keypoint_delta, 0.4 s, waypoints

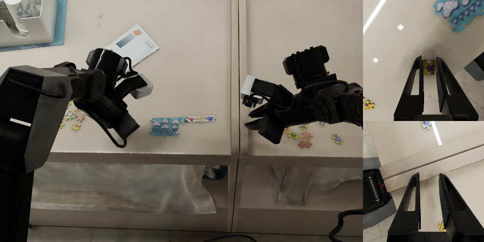R 80 807 397, -60 77 24, 37 0 93, 19. L -185 832 404, 17 98 12, 63 -1 -78, 12. Camera 862, -8 89 44, 100 8 0

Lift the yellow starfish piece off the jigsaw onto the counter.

R500500500498500495502501504 L489518500495500505501500497
